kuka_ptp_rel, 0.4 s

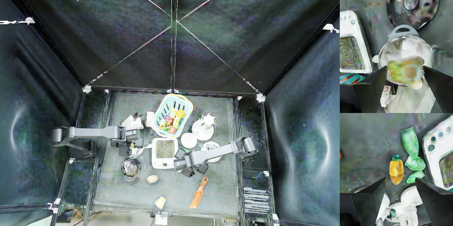R joints 5 105 78 -63 11 -48, -44 -129 71, 18 5 -98, 47 87 13, 51. L joints 16 77 54 -57 1 101, 34 210 95, 1 -19 -98, 6 98 -19, 59. Camera -264 -28 1331, 38 2 -93, 3 -100 -1

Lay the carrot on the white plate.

R: PTP_REL {A1 -0.60, A2 2.04, A3 -5.94, A4 8.09, A5 0.00, A6 -0.63}
L: PTP_REL {A1 0.60, A2 2.41, A3 -4.46, A4 6.70, A5 -0.05, A6 0.35}
L: GRIP(42.8)
